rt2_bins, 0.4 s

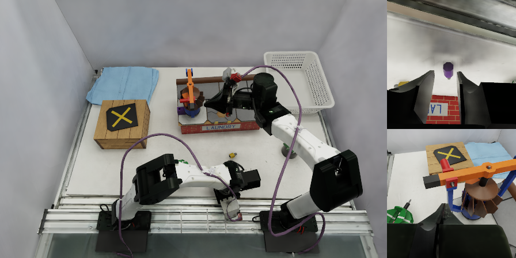R 335 -11 294, 20 98 -8, 98 -21 -1, 0. L 154 -60 22, 20 6 -98, -29 96 -1, 34. Camera -157 10 958, 51 3 -86, 1 -100 -4

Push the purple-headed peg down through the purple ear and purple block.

0 128 129 129 128 127 128 255 128 129 125 130 129 128 153
